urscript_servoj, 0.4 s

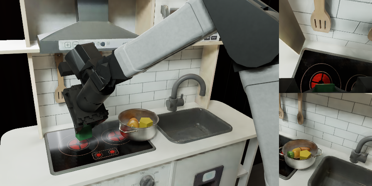R joints 31 113 78 -10 13 13, 441 233 56, 70 16 -70, 22 -98 -1, 33. Camera -113 341 394, 83 -40 -38, -42 -91 5
servoj([0.5422, 1.9796, 1.3656, -0.1807, 0.2255, 0.2317])
rq_move(140)

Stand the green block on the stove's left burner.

servoj([0.5591, 2.0083, 1.3364, -0.1113, 0.2056, 0.2101])
rq_move(255)
